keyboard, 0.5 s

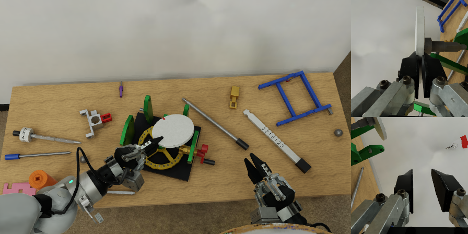R 169 735 223, -49 0 87, 33 -92 19, 26. L -38 798 296, 79 7 60, 19 92 -35, 8. Camera 1214, 0 91 41, 100 0 0

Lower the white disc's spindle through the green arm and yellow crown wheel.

L> a37 f52 w6 i18 q5 j10 x8
